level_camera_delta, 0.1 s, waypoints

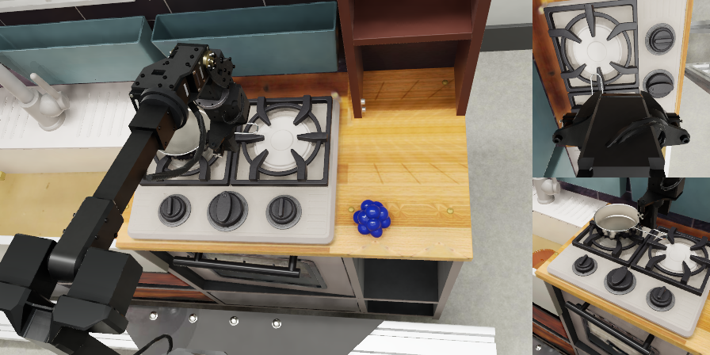R -176 595 342, 0 100 2, -17 2 -98, 40. Camera 717, -20 89 40, 98 22 0

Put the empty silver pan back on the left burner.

R502496497499498500499
